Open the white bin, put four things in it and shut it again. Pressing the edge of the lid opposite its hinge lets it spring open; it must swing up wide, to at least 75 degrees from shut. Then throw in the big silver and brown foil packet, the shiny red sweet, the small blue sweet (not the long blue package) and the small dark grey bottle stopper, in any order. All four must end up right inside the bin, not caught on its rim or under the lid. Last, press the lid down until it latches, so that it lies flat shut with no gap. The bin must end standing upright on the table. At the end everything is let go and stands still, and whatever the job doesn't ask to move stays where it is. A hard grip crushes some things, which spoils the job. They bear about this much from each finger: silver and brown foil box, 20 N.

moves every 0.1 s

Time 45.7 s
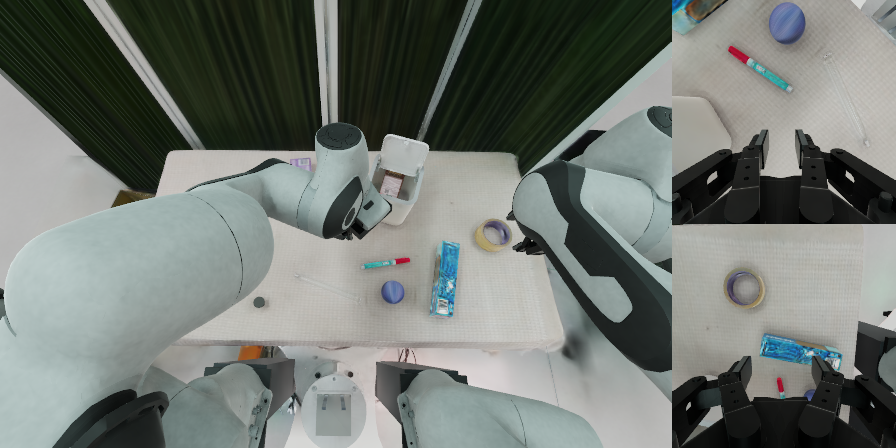C568 R596658308500600500498500400060e564561197 L512683317512599491426503432028e449560237

L479508481496509499514
L472510476496510499511
L481504485498506499500
L483505485498506498500
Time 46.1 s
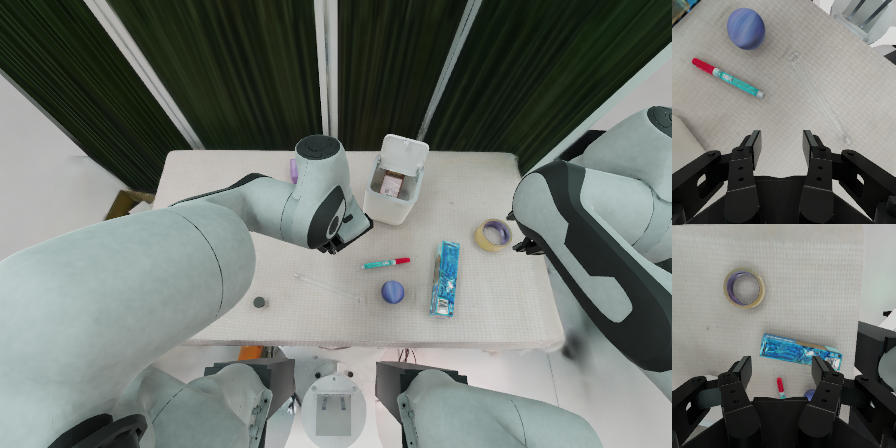C568 R596658308500600500498500400060e564561197 L504686310511598485419500442041e446559233

L477508484497509498500
L468511480496510498500
L479505487497507499500
L481504489497507499500
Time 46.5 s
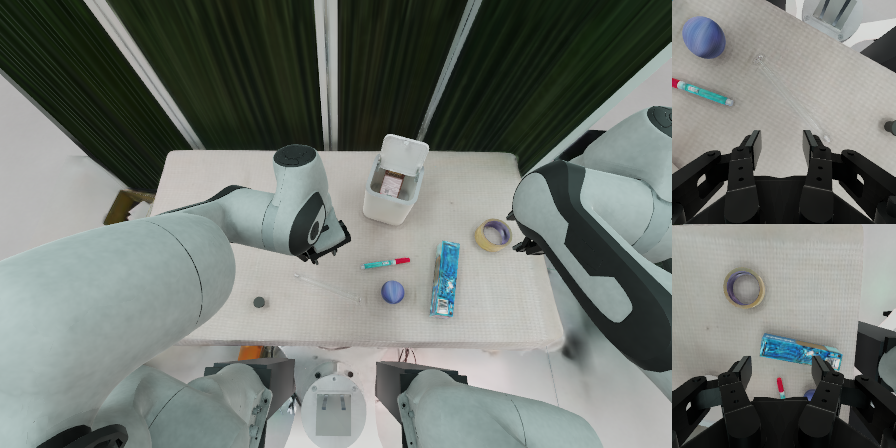C568 R596658308500600500498500400060e564561197 L494690303511597479412499453041e444558231

L476507487497509499500
L466510484496509499500
L477506489498506499500
L479505491498507499500
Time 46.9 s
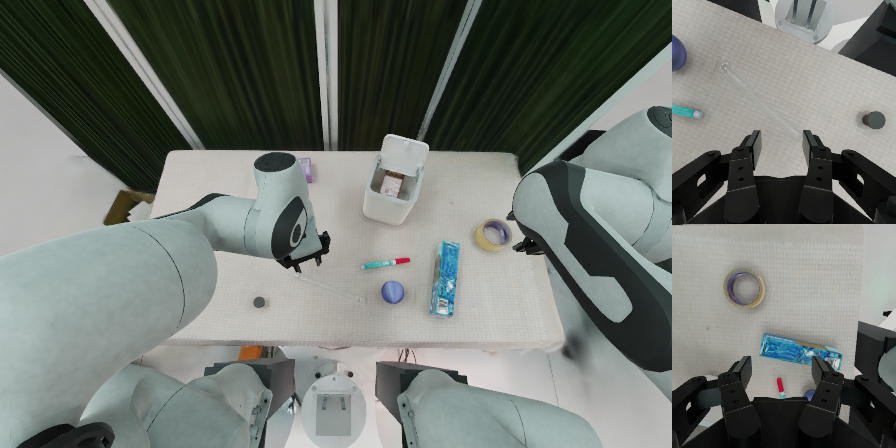C568 R596658308500600500498500400060e564561197 L484693298509596473407498463041e442558230

L474507490497510499500
L464510487496510499500
L476506493498506499500
L479505492498506499500
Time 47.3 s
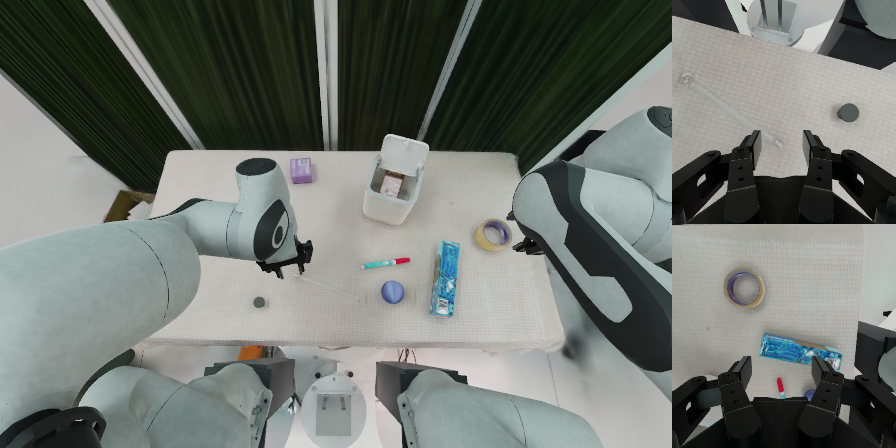C568 R596658308500600500498500400060e564561197 L472696294506594467403498475041e441558230

L474507490497509499500
L464510488496510499500
L476506493498506499500
L480507493497508499500
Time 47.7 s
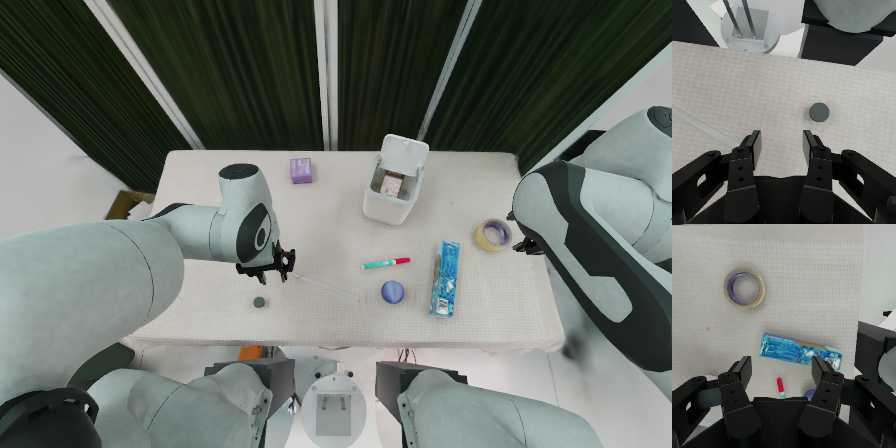C568 R596658308500600500498500400060e564561197 L461699290503593463401499488041e440558230

L475510490496513499500
L473511490496510499500
L481513491498504499513
L489515491500502500513
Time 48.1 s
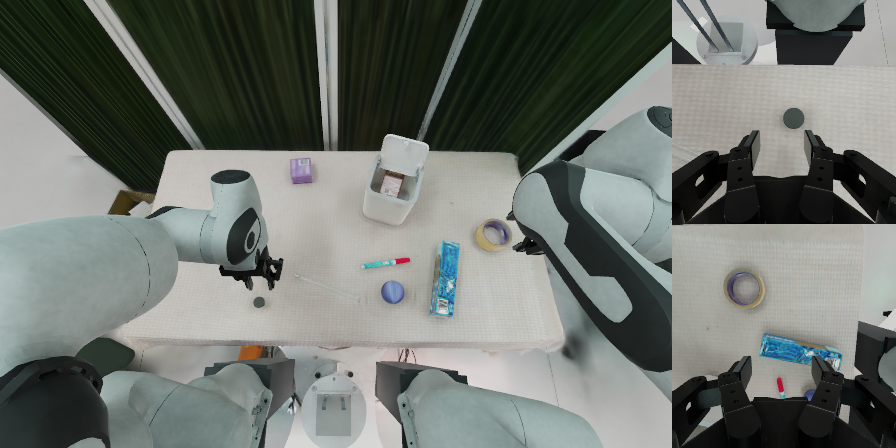C568 R596658308500600500498500400060e564561197 L452704286500591458400499499048e439558233

L489518490500501500511
L490515492
L494507496
L498506497
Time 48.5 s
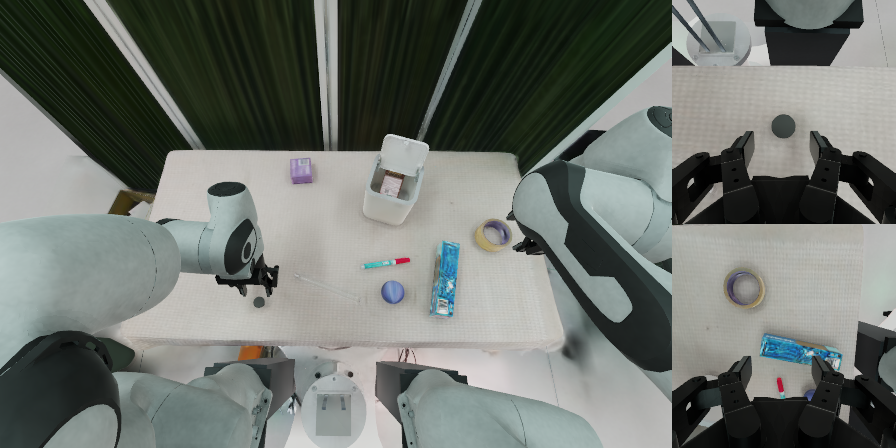C568 R596658308500600500498500400060e564561197 L449709284500591458400499499054e439559236

L500507496
L500509495
L500509496
L500507497
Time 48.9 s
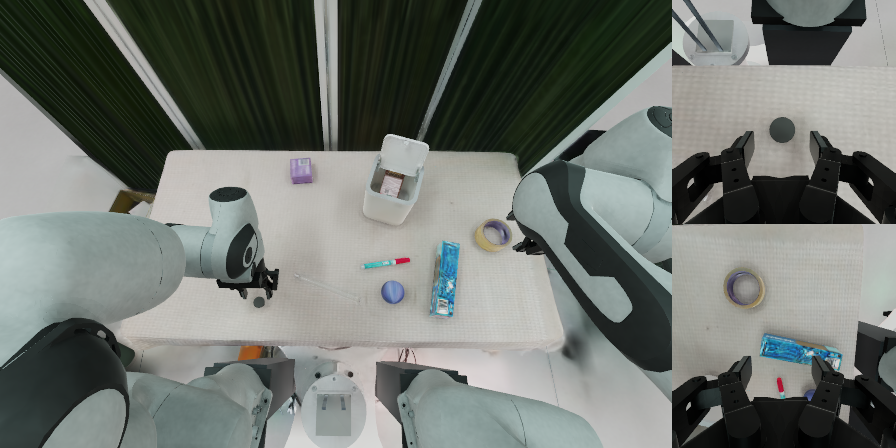C568 R596658308500600500498500400060e564561197 L449712282499591458400499500054e440559239

L500507496
L500507496
L501505498
L501502499
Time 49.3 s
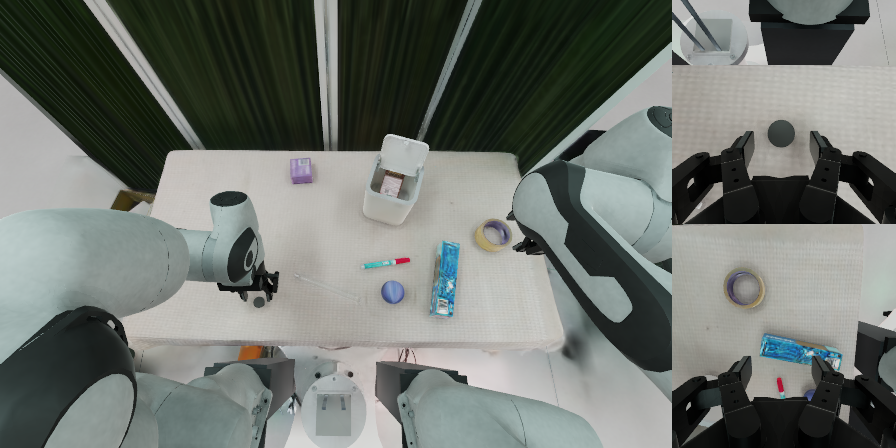C568 R596658308500600500498500400060e564561197 L449714281499591458400499500054e441560241

hold
hold
L501505498
L501510496
L500513495
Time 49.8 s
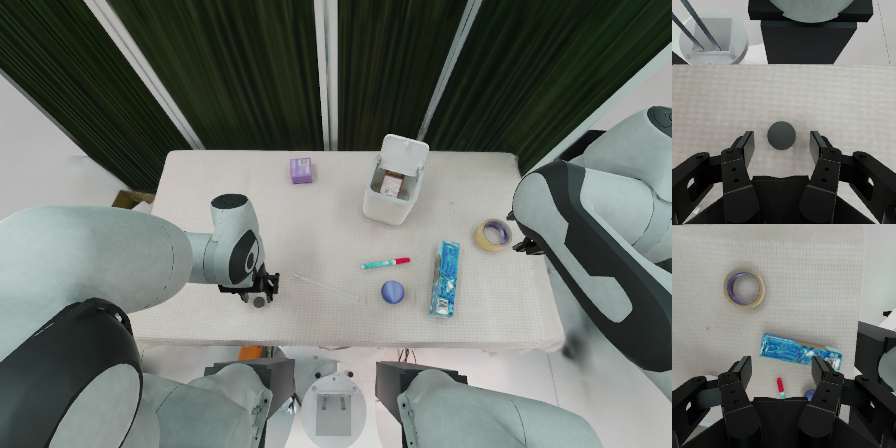C568 R596658308500600500498500400060e564561197 L449716280499591458400499499054e441560242

L500512495
L501507497500501499460
L501504498500501499460
L501501499500500500460
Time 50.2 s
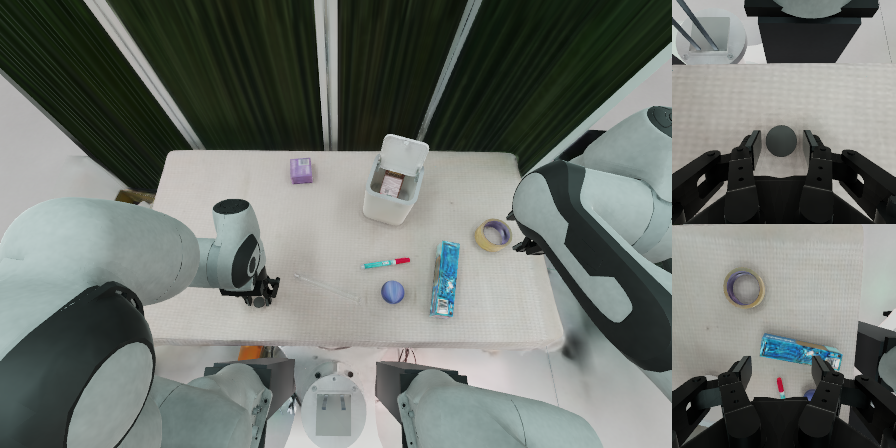C568 R596658308500600500498500400060e564561197 L449719279500591458400500500036e442561245

L500501500500500500460
L500501499500500500469
L500501499500500500473
L500501499500500500473
L500501499500500500473
L500490499
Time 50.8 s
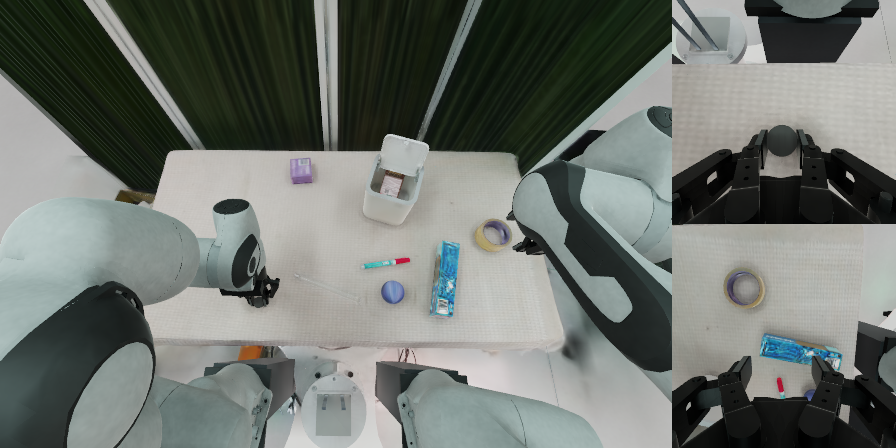C568 R596658308500600500498500400060e564561197 L449719279500591458400500500027e441560244

L500479499
L500463500
L499457500
L498464499
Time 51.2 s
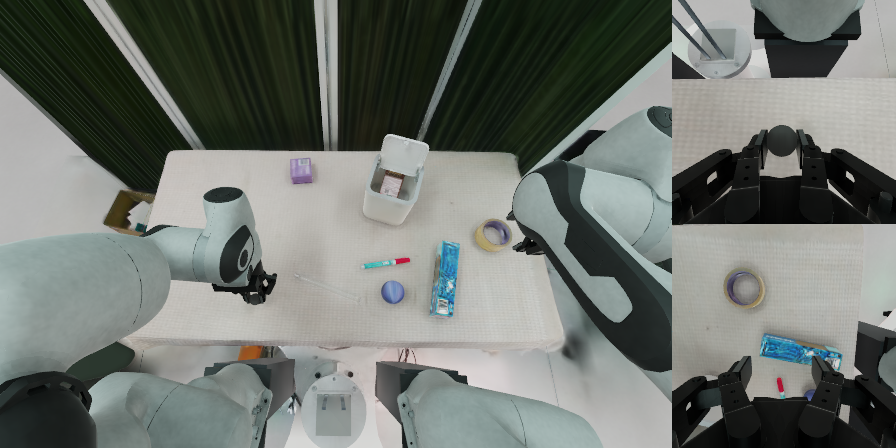C568 R596658308500600500498500400060e564561197 L449705279500591458400500500027e438558229

L498474499
L499489499
L499496500
hold
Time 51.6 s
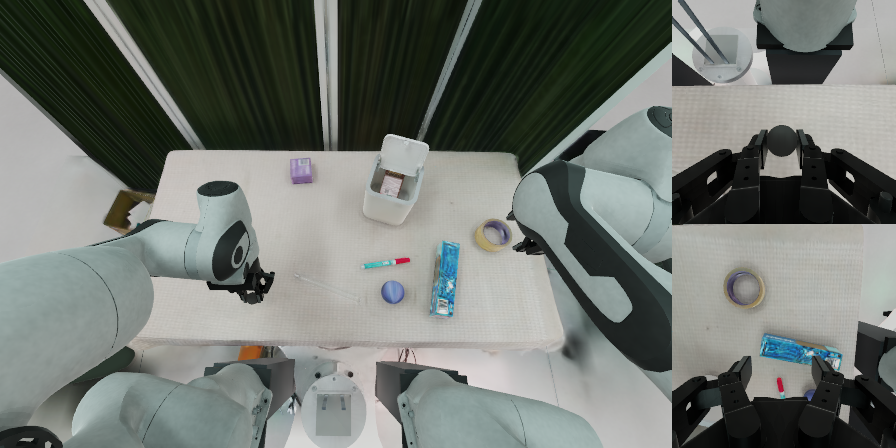C568 R596658308500600500498500400060e564561197 L449700279500591458400500500027e436558223

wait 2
L510495509502500500490
L520490517503500500490
L529487520503500500490
L528488519502500500490
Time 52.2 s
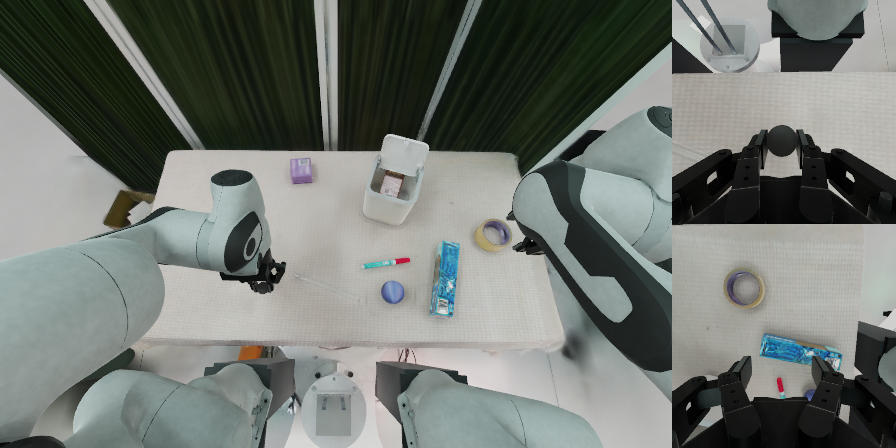C568 R596658308500600500498500400060e564561197 L457696286499593462400499501027e437558223

L526489520503500500490
L517493512
L518492511501500500490
L522491516502500499490
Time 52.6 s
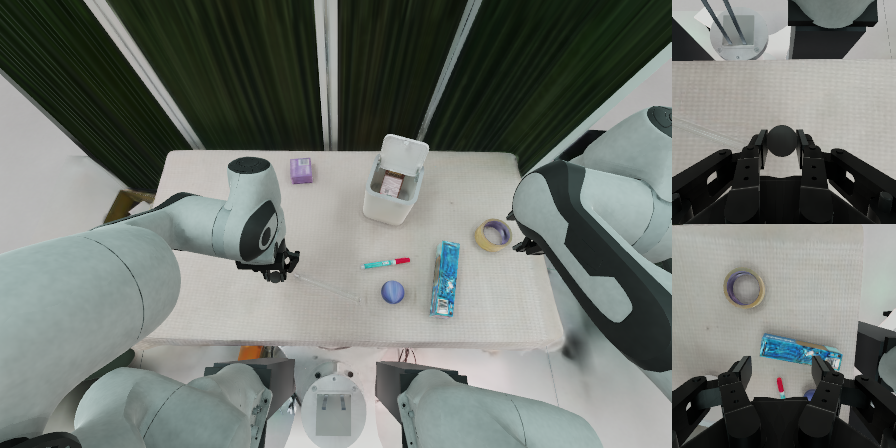C568 R596658308500600500498500400060e564561197 L465693293499594466400499501027e439558226

L529487523503500499490
L520492513
L517493512501500500490
L521491516503500500490
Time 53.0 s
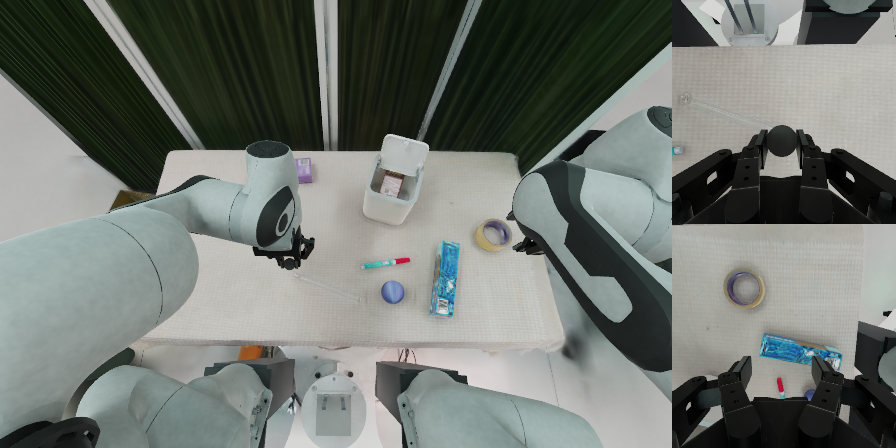C568 R596658308500600500498500400060e564561197 L474689300499595469400500501027e441558229

L530487521503500500490
L520492513
L517493513501500500490
L521491517503500499490
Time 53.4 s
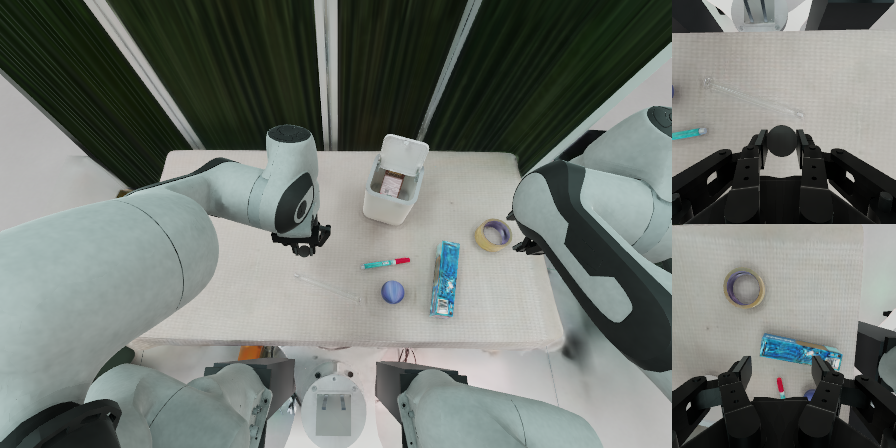C568 R596658308500600500498500400060e564561197 L483685307499596473400500501027e443558233

L529487521504501499490
L519492513
L516493513501500500490
L521490517502500500490
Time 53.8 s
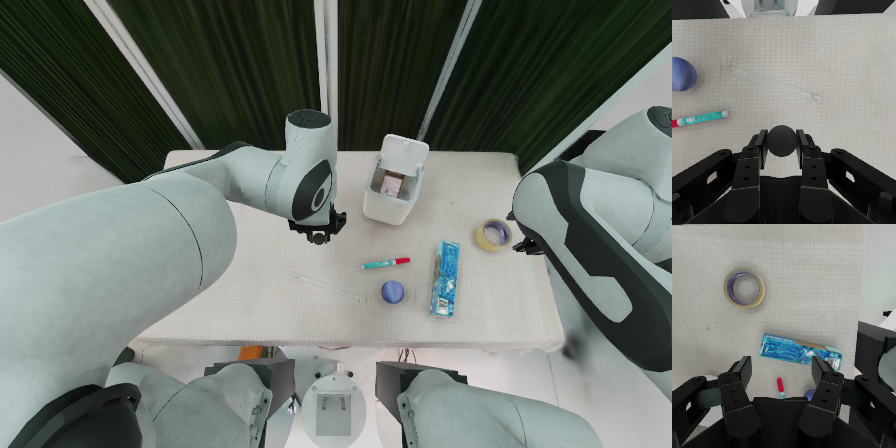C568 R596658308500600500498500400060e564561197 L492681314500597477400501502027e446559236

L529487521503500501490
L519492513
L516493514502500500490
L519490518503500500490
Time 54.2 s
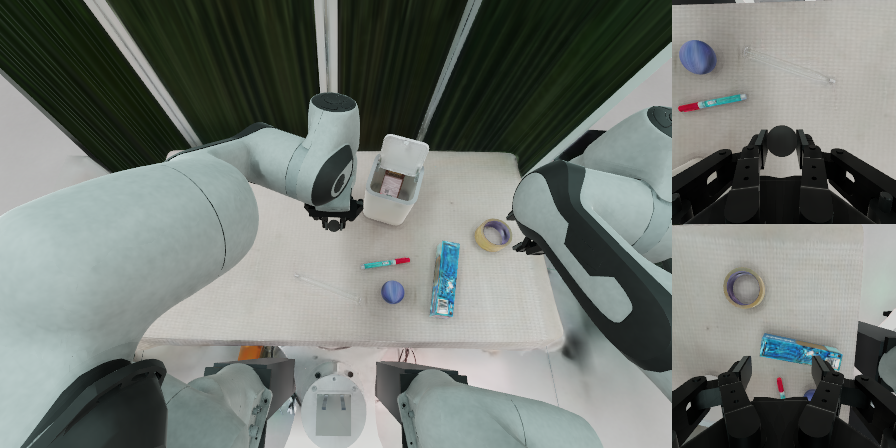C568 R596658308500600500498500400060e564561197 L501677321500598481400500502027e449560241

L528487521503500500490
L520492513
L516493514502500500490
L519490517503501500490
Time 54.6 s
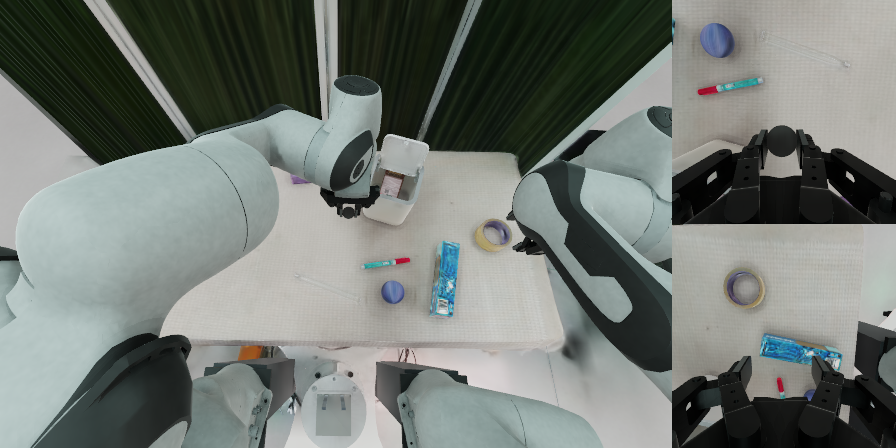C568 R596658308500600500498500400060e564561197 L509674327500599483400500502027e451562245

L528487521504501500490
L519492513
L516493514501500501490
L520489517502500500490
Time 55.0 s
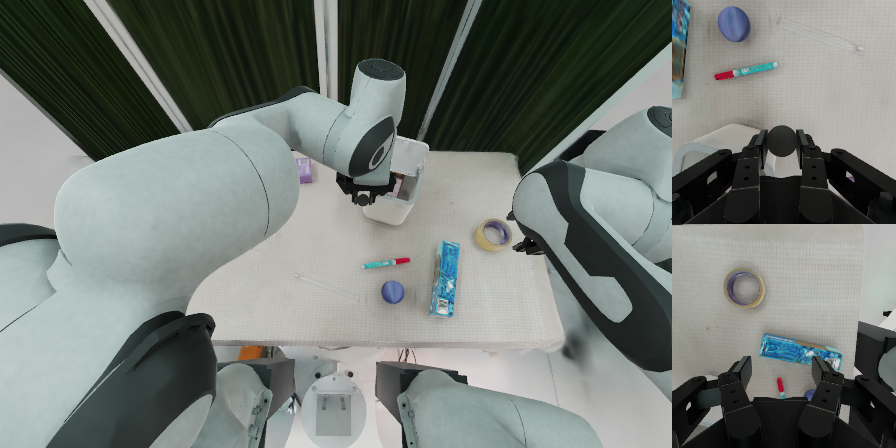C568 R596658308500600500498500400060e564561197 L519670335500599488400500503027e455564250

L529486522503500500490
L519492513
L516493514502500501490
L520489518503500500490
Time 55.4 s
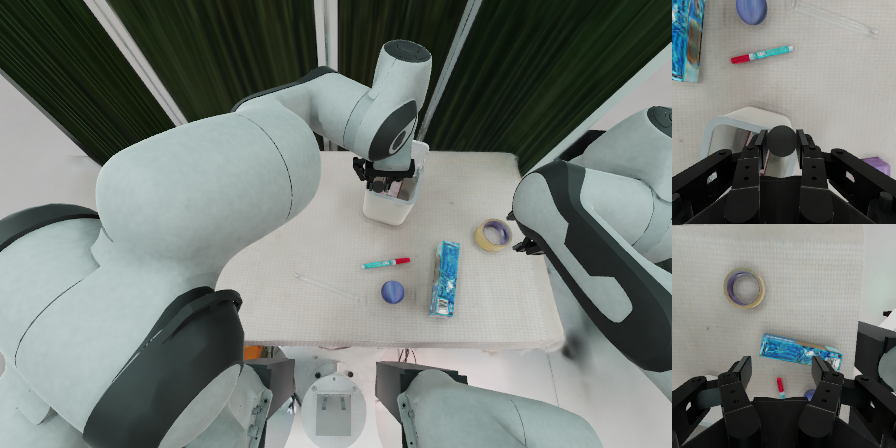C568 R596658308500600500498500400060e564561197 L528666342500600492400500503027e459567255

L528486521504500500490
L518492513
L514507512503500501490
L516519515504501500490
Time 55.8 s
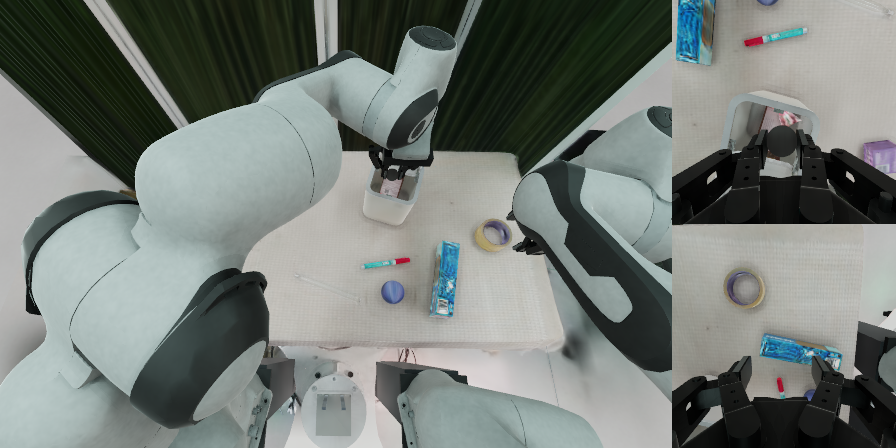C568 R596658308500600500498500400060e564561197 L536665349500600497400500504027e463571260

L517518513504501500490
L508520505
L498519501
L498523500
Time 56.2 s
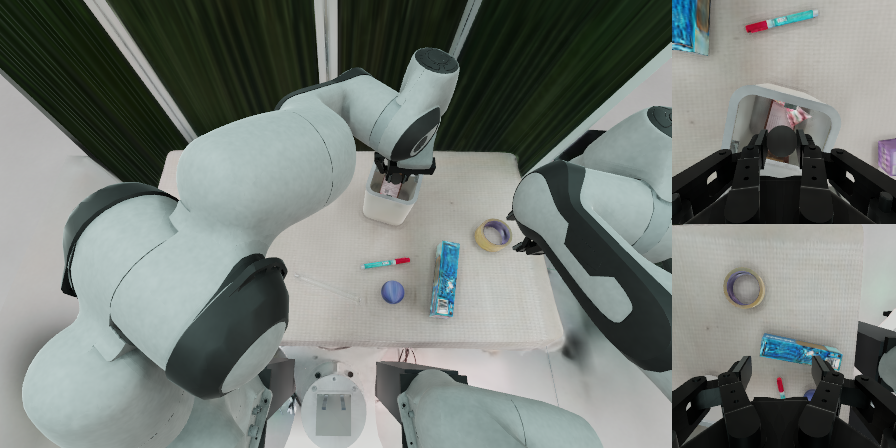C568 R596658308500600500498500400060e564561197 L539673351500600499400500504027e466574264

L500521501501500500490
L500508501
L500505500
L499507500
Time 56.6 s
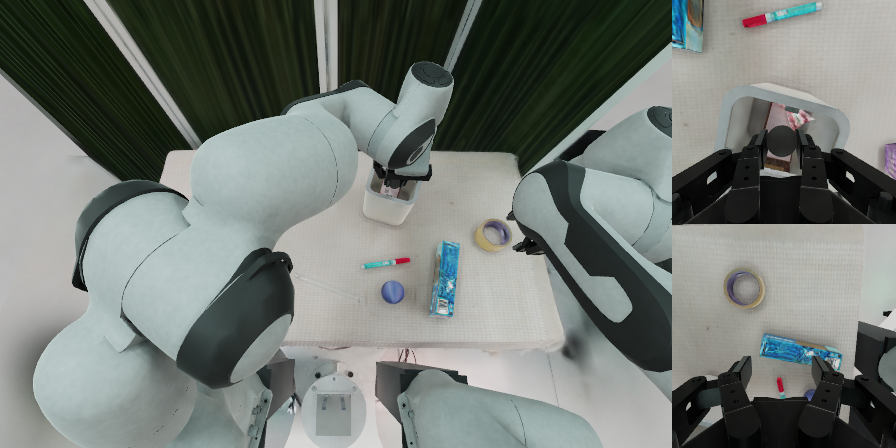C568 R596658308500600500498500400060e564561197 L539680351500600500400500504027e467575265

L499510500
L500509500
L500506500
L500506500
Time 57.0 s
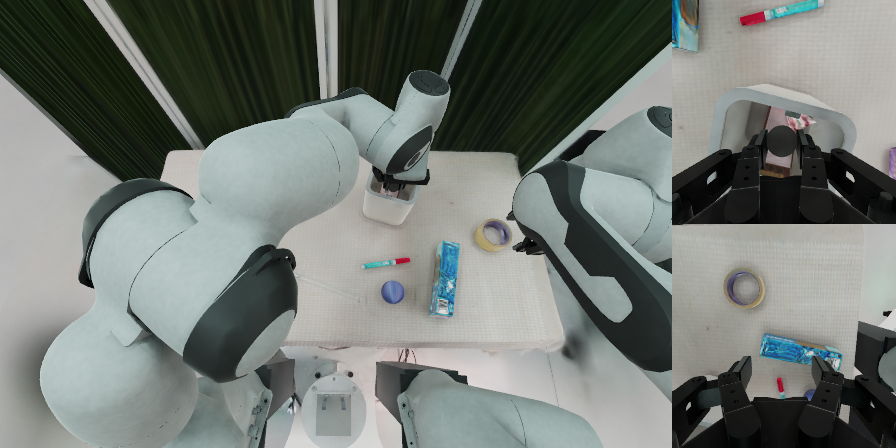C568 R596658308500600500498500400060e564561197 L539684351500600500400500504027e467576266

L500505501
L500504501501500500514
L499503501501500500513
L499502500500500500513
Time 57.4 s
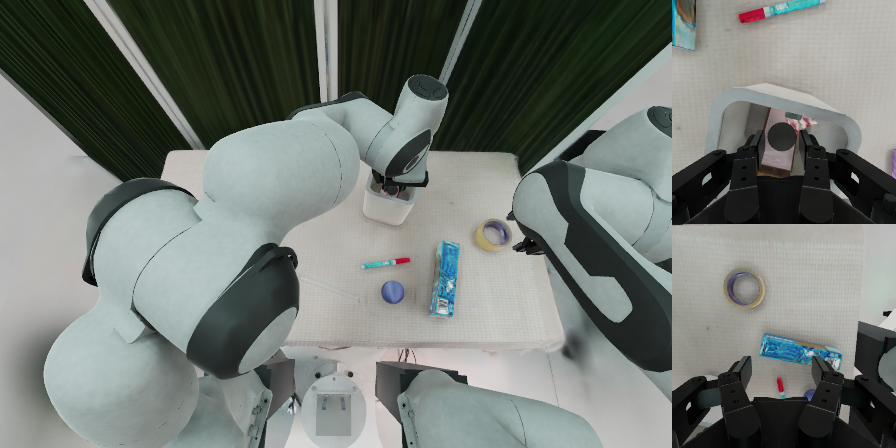C568 R596658308500600500498500400060e564561197 L539685351500600500400500504034e468577267

L499500500500500500506
hold
hold
hold
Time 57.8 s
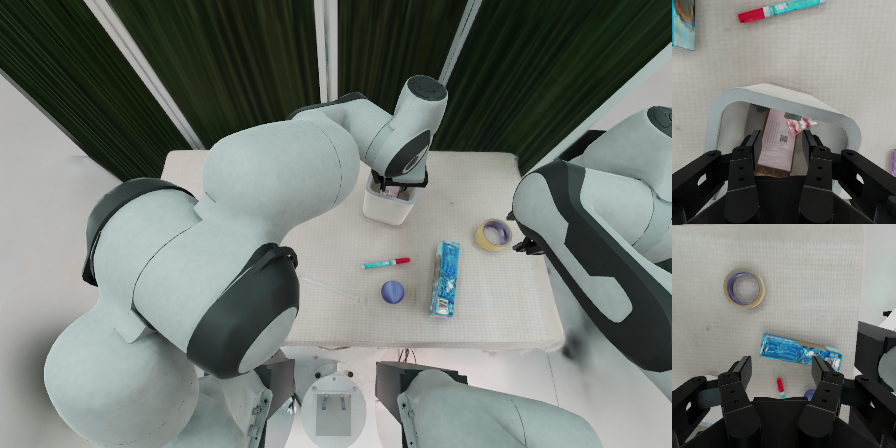C568 R596658308500600500498500400060e564561197 L539686351500600500400500504040e468577267

hold
hold
L500486500
L500474499
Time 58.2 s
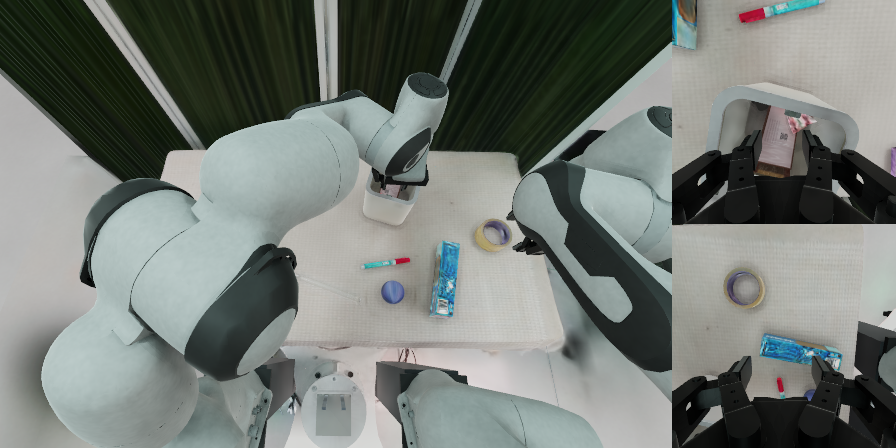C568 R596658308500600500498500400060e564561197 L539682351500600500400500504040e467576266

L500456499
L500449499
L503449510499500501487
L506453519499500501487
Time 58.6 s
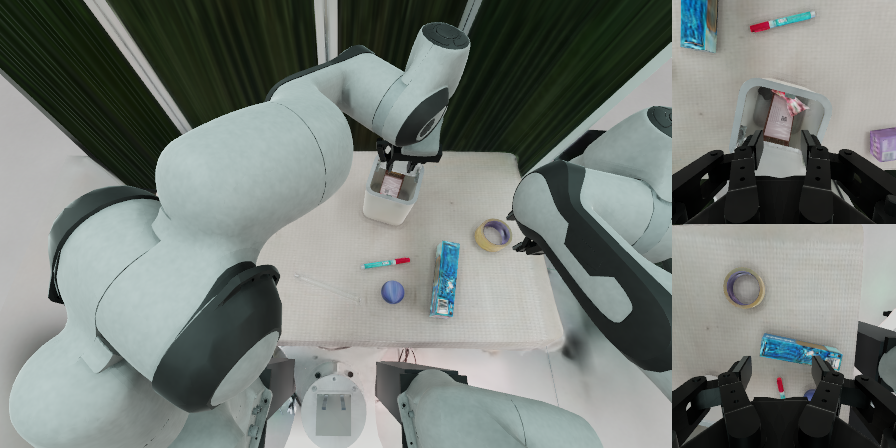C568 R596658308500600500498500400060e564561197 L540661353500600501400500504033e465573263

L511463534499500500490
L514470542
L513481541500500501484
L512488535500500501484
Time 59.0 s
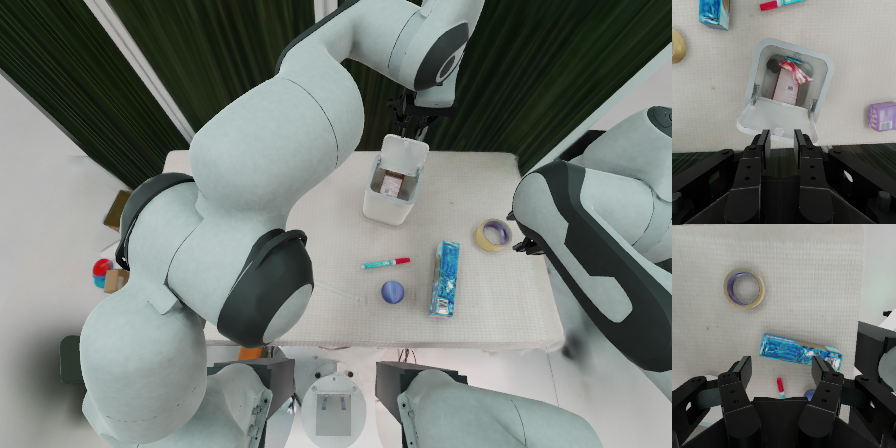C568 R596658308500600500498500400060e564561197 L545650369500600500400500504019e471584274

L512490531500500501487
L506493520
L503511513
L503527511
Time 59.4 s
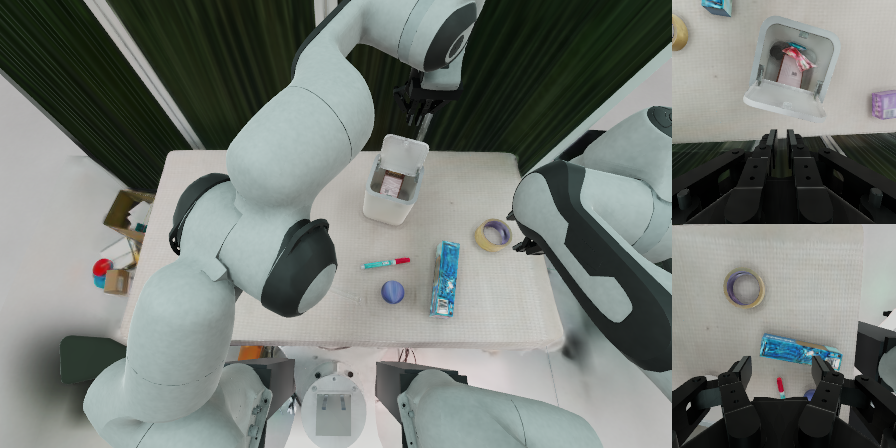C568 R596658308500600500498500400060e564561197 L547651377500600500400500504011e476595281

L504533514
L503529510500500500489
L500522503500500500489
L495516489501500500491
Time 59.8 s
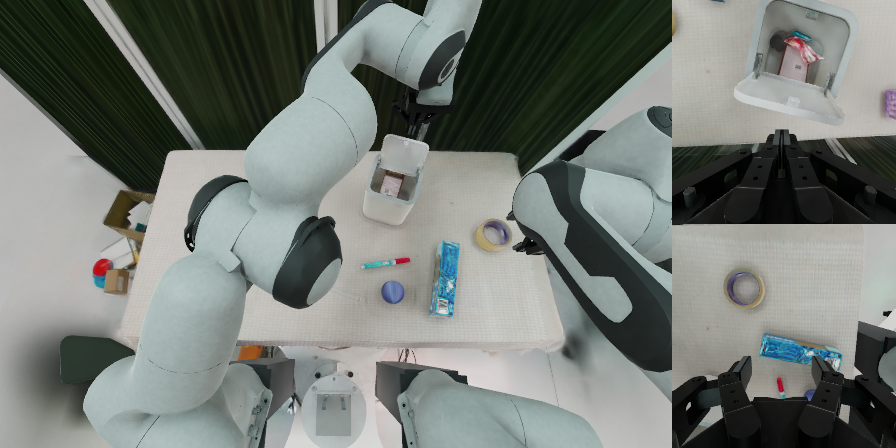C568 R596658308500600500498500400060e564561197 L548663379500600500400500505001e477598282

L491515478
L488505468
L488498466
L492498477
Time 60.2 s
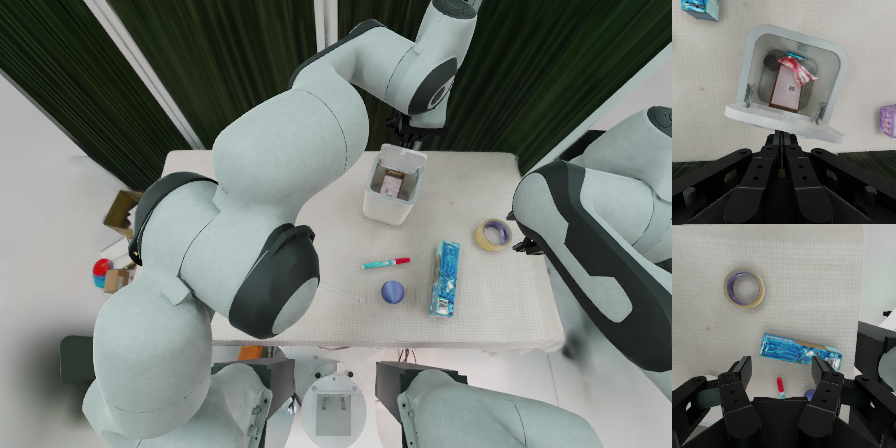C568 R596658308500600500498500400060e564561197 L544664367499600501400499505001e471584274

L492505477
L491511473
L492510476
L493513479
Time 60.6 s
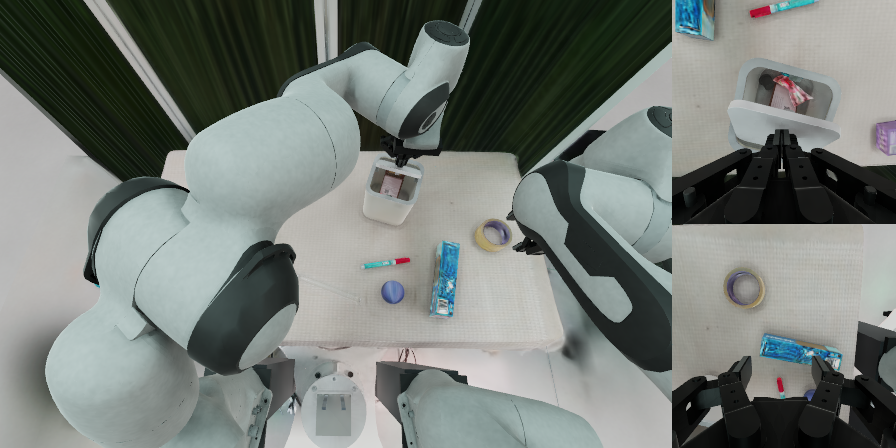C568 R596658308500600500498500400060e564561197 L541667358499600501400499505001e467577267

L494518481
L494520481
L496516487
L497513491
